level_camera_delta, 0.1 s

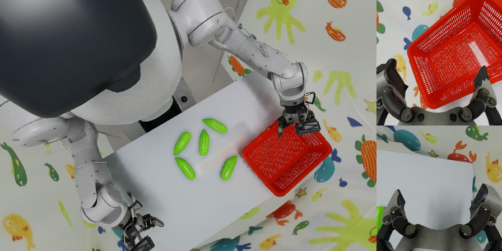R -139 748 -298, 52 58 -63, -76 -1 -65, 121. L 435 744 84, 38 56 -74, -90 39 -17, 121. Camera 958, 0 99 16, 100 0 0

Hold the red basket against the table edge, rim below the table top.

L507514520510515486500
